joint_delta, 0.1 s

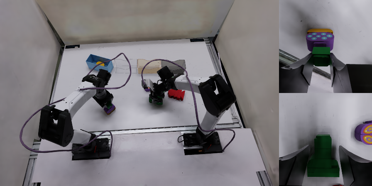R joints 30 100 54 -20 -34 -49, 266 -62 40, 1 66 -75, 100 -3 -1, 56. L joints -23 80 54 -57 -9 -65, 218 209 95, 19 10 -98, 68 -73 6, 31. Camera -191 27 936, 48 -1 -88, -5 -100 -2

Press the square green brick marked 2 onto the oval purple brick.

R445423493421503468499 L506497497504501506485
